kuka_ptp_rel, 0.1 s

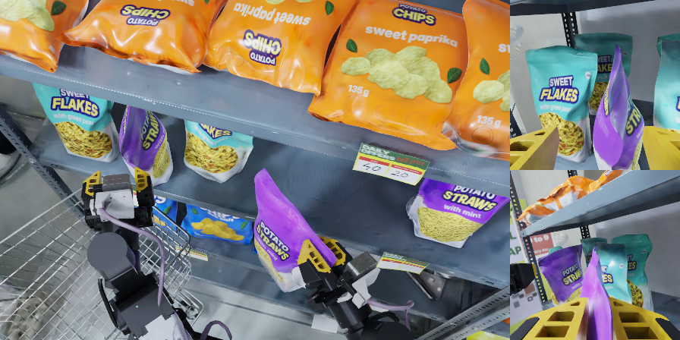R joints 56 42 7 51 9 8, 184 13 271, 67 70 26, 74 -65 -18, 10. L joints 51 26 16 10 27 4, 219 364 260, 91 42 1, 42 -91 -8, 57. Camera -92 34 1059, 43 12 -89, 27 -96 0

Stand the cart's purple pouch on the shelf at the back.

R: PTP_REL {A1 0.59, A2 0.01, A3 0.25, A4 0.03, A5 1.47, A6 0.04}
R: GRIP(0.5)
L: PTP_REL {A1 0.27, A2 1.03, A3 -0.47, A4 2.25, A5 0.72, A6 -0.45}
L: GRIP(56.8)
